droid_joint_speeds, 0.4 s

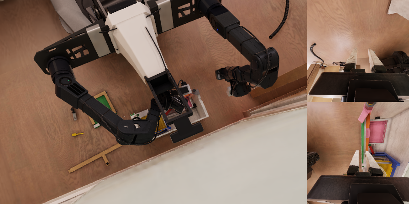R joints 63 121 -69 -15 -38 -49, 167 56 203, -5 27 -96, 99 -11 -8, 17. L joints 0 80 -28 -9 0 8, 166 327 219, -28 2 -96, -22 -98 4, 29. Camera 328 -115 1494, -13 6 -99, 42 91 0

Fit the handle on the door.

[-0.13, -0.25, 0.33, 0.03, 0.09, 0.33, 0.83, 0.00, 0.00, 0.00, 0.00, 0.00, 0.00, 0.71]
